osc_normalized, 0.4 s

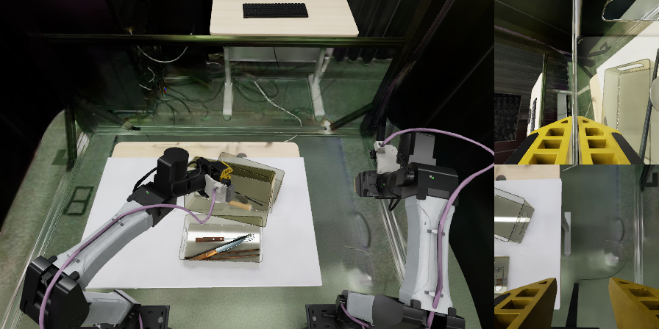R 277 -350 319, 49 1 -87, 1 -100 -1, 46. L 339 29 291, 50 -79 -35, -49 7 -87, 3. Camera -103 -1 959, 57 -3 -82, -1 -100 3

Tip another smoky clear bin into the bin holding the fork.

[0.000, 0.000, 0.000, 0.000, 0.000, 0.000, 0.03, -0.159, -0.038, -0.007, -0.080, -0.317, -0.114, 1.00]
